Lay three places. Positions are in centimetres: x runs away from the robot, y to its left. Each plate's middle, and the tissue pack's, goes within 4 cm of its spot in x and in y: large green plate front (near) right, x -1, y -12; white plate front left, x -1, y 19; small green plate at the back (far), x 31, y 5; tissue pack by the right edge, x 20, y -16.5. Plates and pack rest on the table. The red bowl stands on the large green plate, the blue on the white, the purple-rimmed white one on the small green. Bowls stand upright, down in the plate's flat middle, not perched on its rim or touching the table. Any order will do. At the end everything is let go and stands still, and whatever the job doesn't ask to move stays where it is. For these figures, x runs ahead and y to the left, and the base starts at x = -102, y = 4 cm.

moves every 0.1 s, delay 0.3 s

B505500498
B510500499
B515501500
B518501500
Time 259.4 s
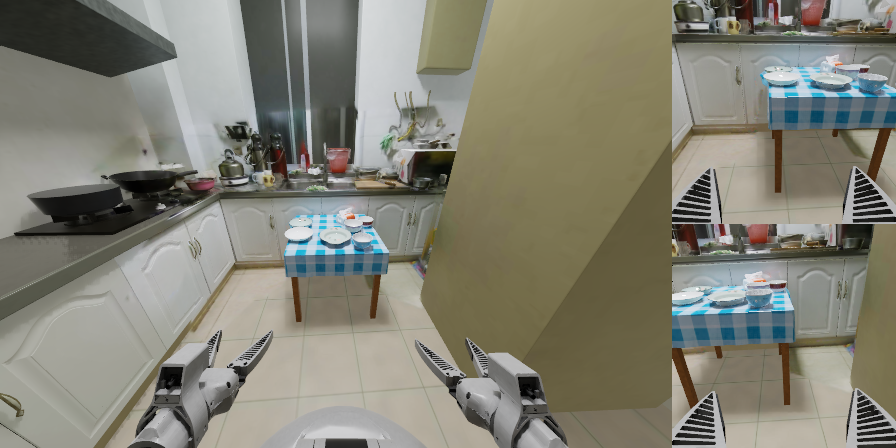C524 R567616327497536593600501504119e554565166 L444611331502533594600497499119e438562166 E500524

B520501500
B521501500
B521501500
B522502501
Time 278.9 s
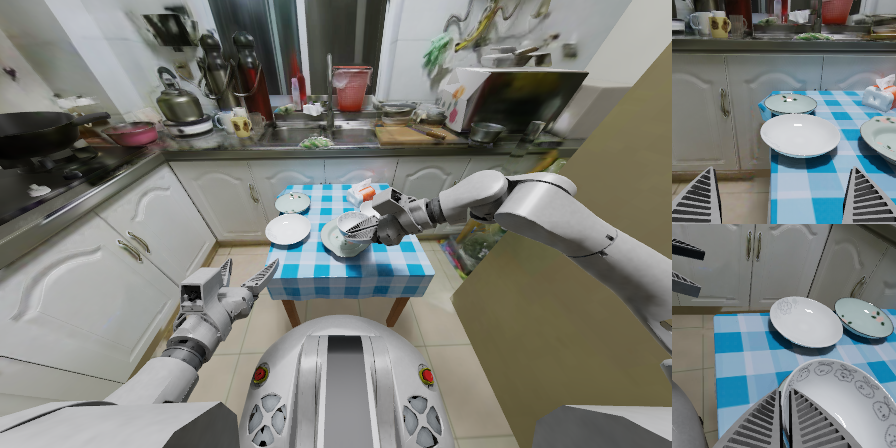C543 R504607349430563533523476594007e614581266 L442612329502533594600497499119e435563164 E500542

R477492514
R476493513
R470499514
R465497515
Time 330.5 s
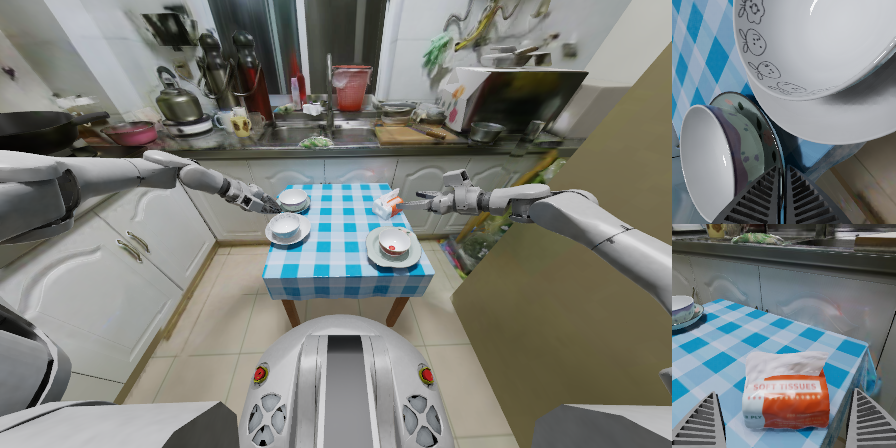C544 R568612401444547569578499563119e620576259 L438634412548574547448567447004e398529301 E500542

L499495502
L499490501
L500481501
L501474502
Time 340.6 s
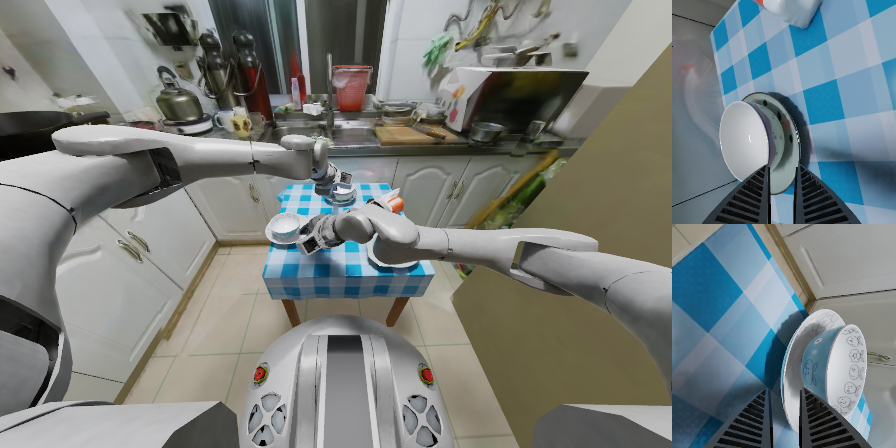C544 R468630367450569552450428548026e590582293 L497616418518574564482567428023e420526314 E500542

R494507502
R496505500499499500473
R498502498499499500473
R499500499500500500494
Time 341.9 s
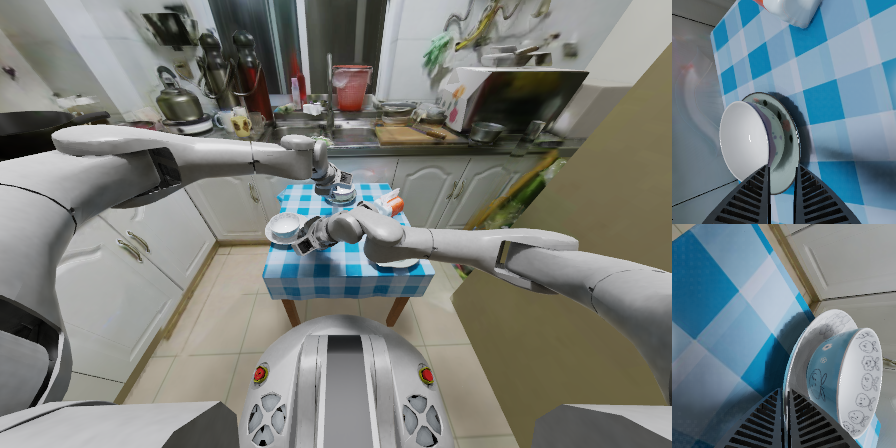C544 R465632367450570550449429548004e587582294 L497616418518574564482567428023e420526314 E500542

R500495502
R500495502
R500495502
R500497502
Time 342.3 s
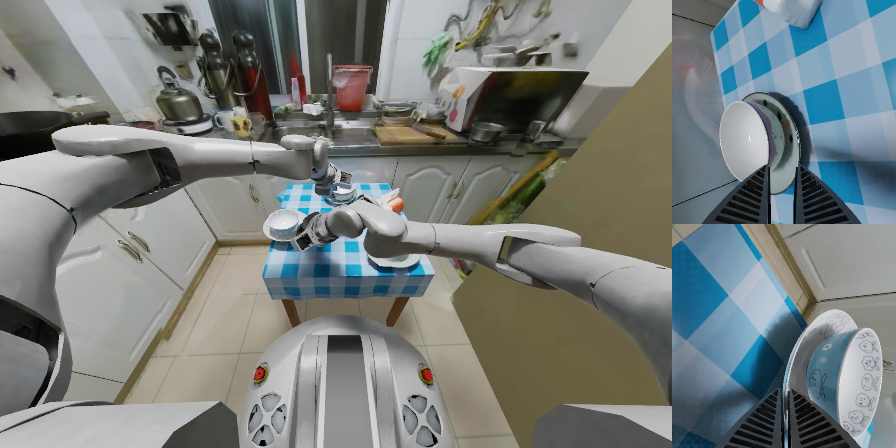C544 R465629367450570550449429548004e587581296 L497616418518574564482567428023e420526314 E500542

R500498502
hold
hold
hold
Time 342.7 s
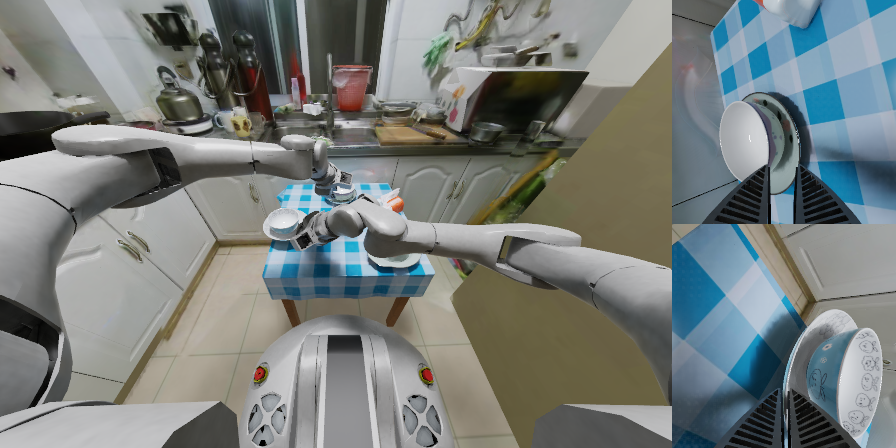C544 R465628367449570551449428548004e587581296 L497616418518574564482567428023e420526314 E500542

hold
R504498496
R507497493
R514497485
R520498479
R525502474
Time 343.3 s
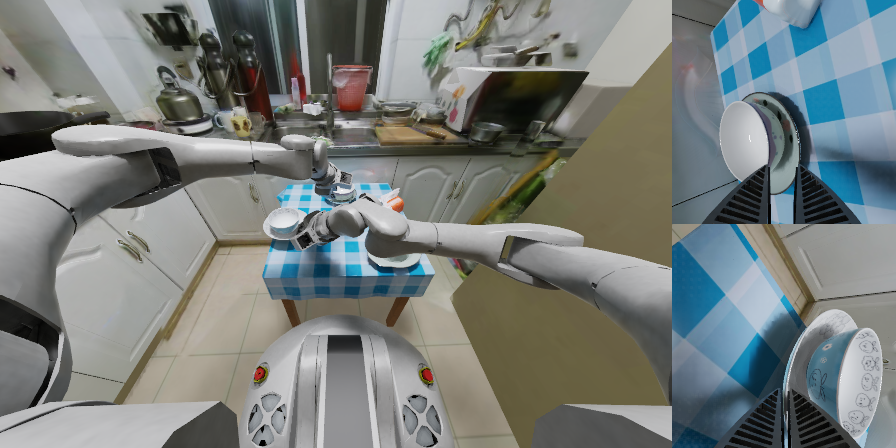C544 R466627366449569551450428548004e589581294 L497616418518574564482567428023e420526314 E500542

R525506474
R519507481
R515509484
R513510485
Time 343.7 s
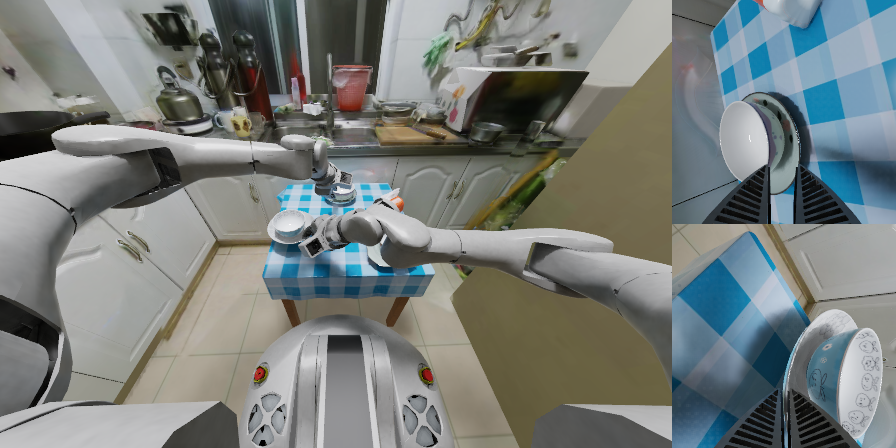C544 R474625358449569551450428547004e596580290 L497616418518574564482567428023e420526314 E500542

R511510486
R507507491
R505508493
R504508494
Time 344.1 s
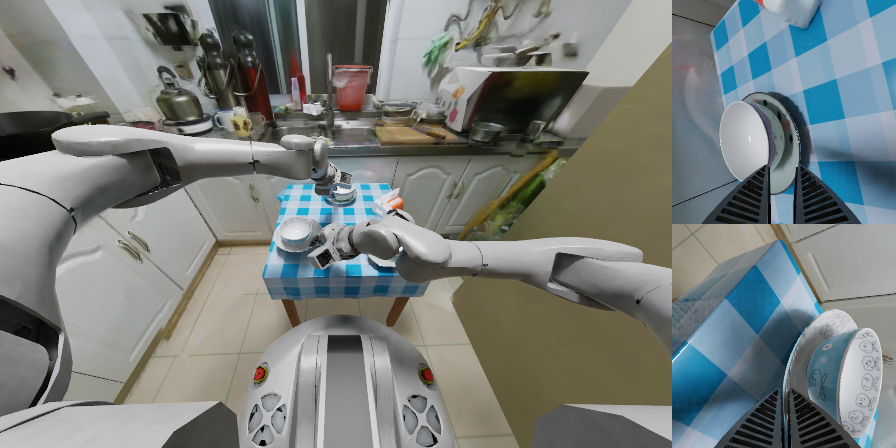C544 R479628353449569551450428548004e602580285 L497616418518574564482567428023e420526314 E500542

R503509494
R501507494
R501507494
R500505495
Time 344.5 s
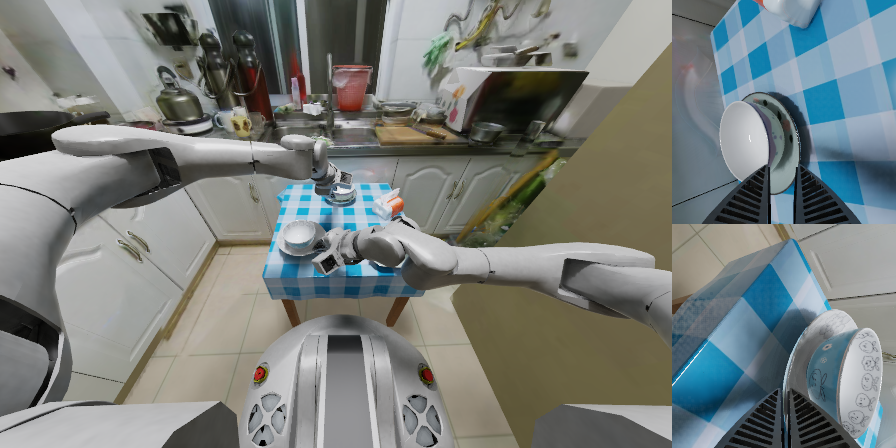C544 R482631351450569551450428548004e604581283 L497616418518574564482567428023e420526314 E500542

R499505496
R498506496
R499507496e500506493
R500506497499499500522e500505494
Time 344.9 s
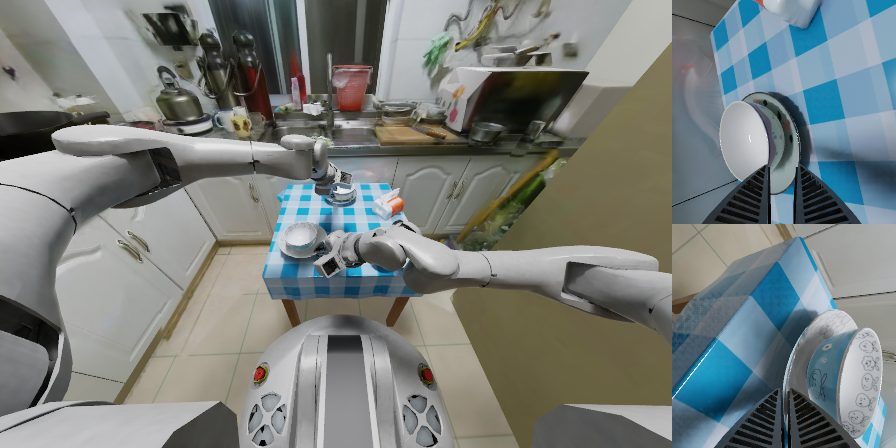C544 R482632351450569551450428548004e604581281 L497616418518574564482567428023e420526314 E500542

R500504497499499500522
R501504496499500500516
R501505496
R500505496
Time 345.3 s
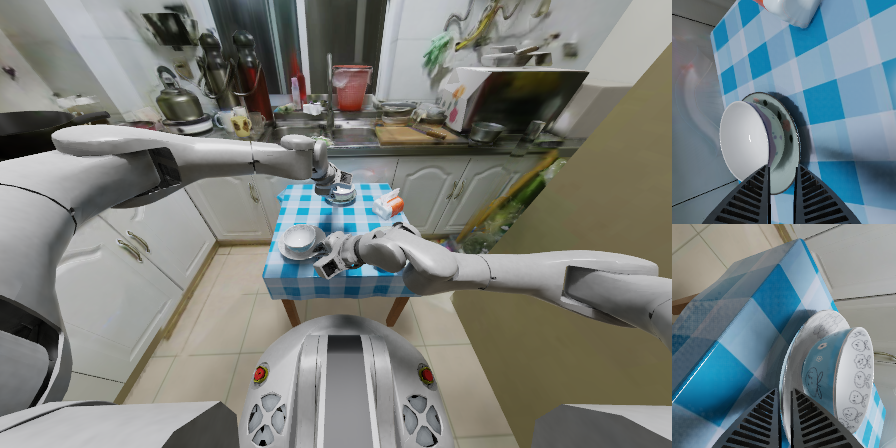C544 R482632351449569551450427548024e604582280 L497616418518574564482567428023e420526314 E500542

R500503497
R501502498
R500502499
hold
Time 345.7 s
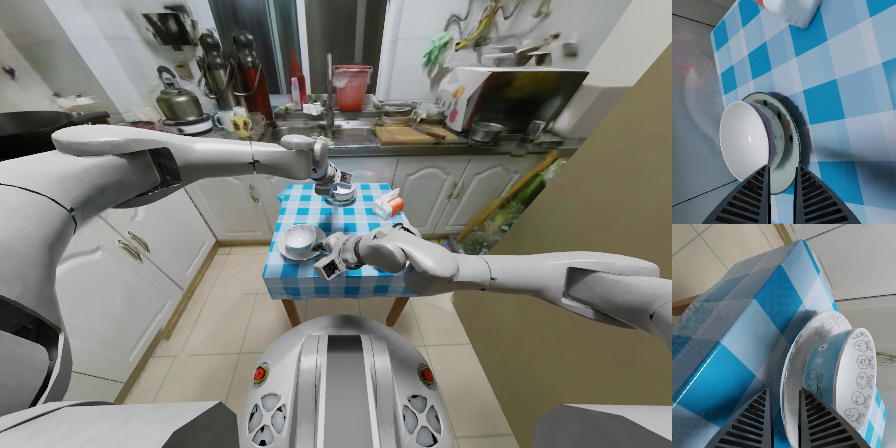C544 R482633350449569551450428548025e605582279 L497616418518574564482567428023e419525314 E500542

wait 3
R503497497 L498496499
R506493494 L497492498
R512485489 L492486495500500500525
R516479487 L488482492500500500525
R516466490 L481478488500500500537
R515457492 L477476484500500500526
R515458496501500500532 L475480483500499500537
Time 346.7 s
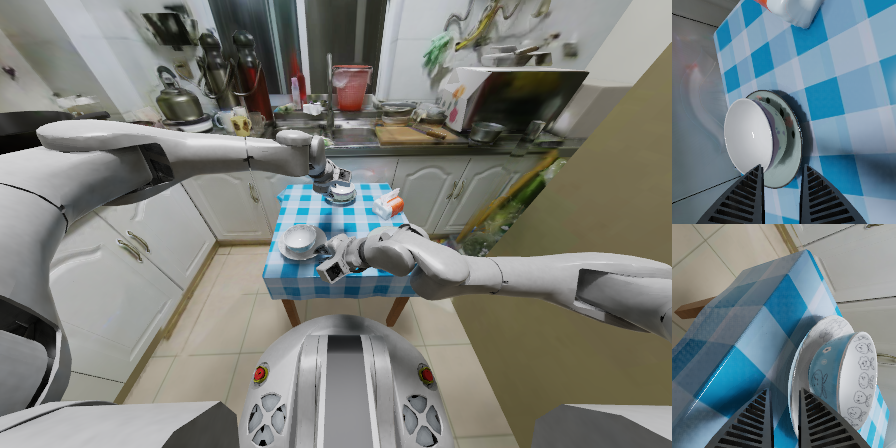C544 R485629345449570550450428549025e608580278 L494611416518574565481567428045e416523312 E500542

R517462500501500500532 L476485484500499500526
R518464501501500499517 L476489484499499500513
R511478501 L485494490
R512483501502499500532e511490491 L491498494500500500525
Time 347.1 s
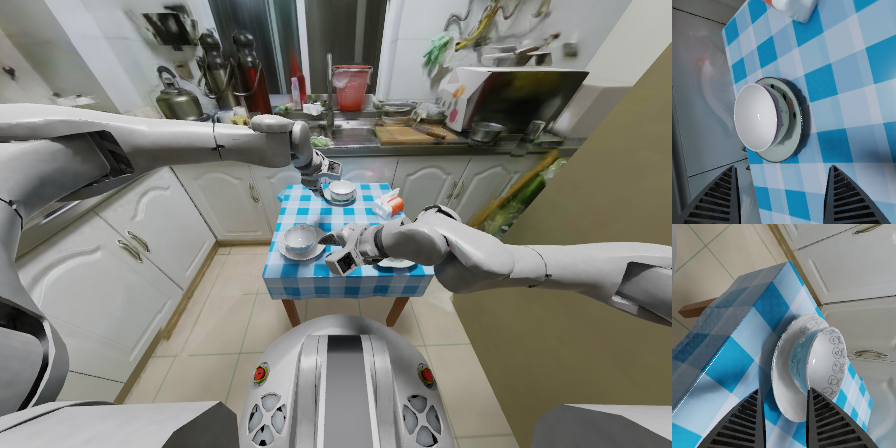C544 R491614343449570550451428549054e613573278 L485603410518574565481567429093e407518307 E500542

R516483500501499500532e516487485 L493500493500500500525
R518489498500500500517 L493499494500500500513
R514489499 L495499496
R512490499 L495500497
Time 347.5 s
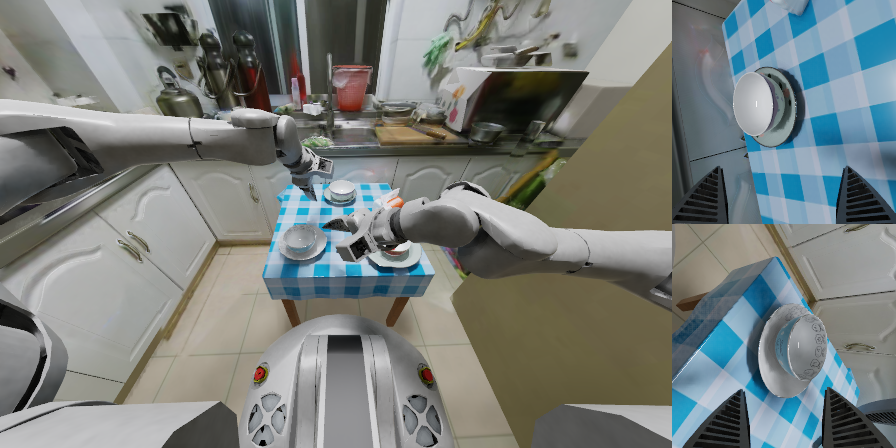C544 R497605343449569551450428548085e618567276 L480601407518574565482567428117e402516303 E500542

R507492500 L497500497
R506494500501499500532 L499500498
R505494500501499500532
R506495500501499500516e503499493
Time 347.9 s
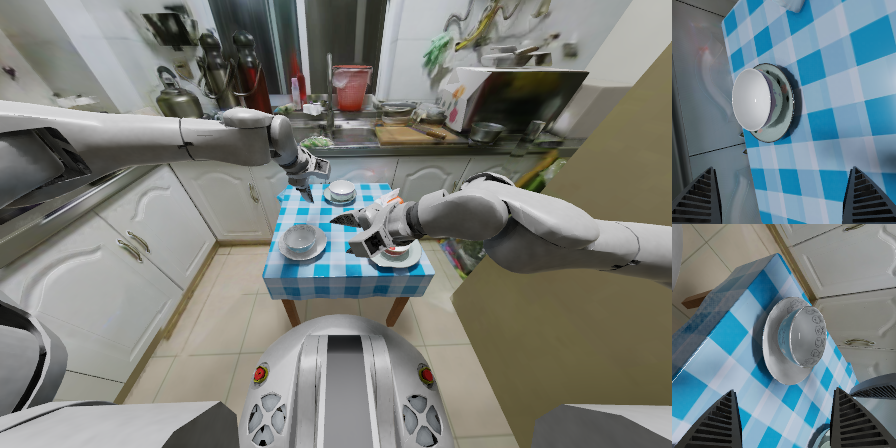C544 R503603343450570551450428549088e623562271 L478600406518574565482567428119e401516302 E500542

R504494500e503501493
R505505494
R506501498
R505497500
